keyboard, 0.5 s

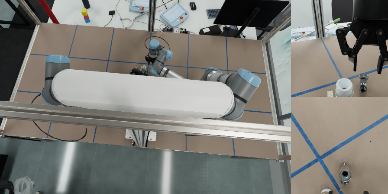R 79 1434 794, -1 100 -5, 79 -2 -61, 52. L -12 1421 733, 36 48 80, 91 4 -42, 70. Camera 1541, 2 95 32, 100 -2 0

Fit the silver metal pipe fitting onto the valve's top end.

-
